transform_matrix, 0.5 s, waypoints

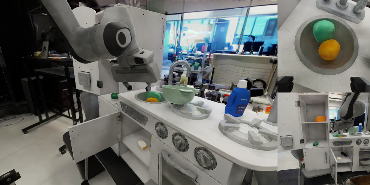R 673 31 325, 33 -11 -94, 7 -99 15, 77. Camera 245 -278 484, 77 55 -32, 59 -81 3
matrix: 0.942 0.072 0.326 0.673 0.115 -0.987 -0.114 0.031 0.314 0.145 -0.938 0.325; gripper: 0.077

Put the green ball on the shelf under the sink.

matrix: 0.812 0.475 0.339 0.763 0.503 -0.864 0.006 0.027 0.296 0.166 -0.941 0.324; gripper: 0.078
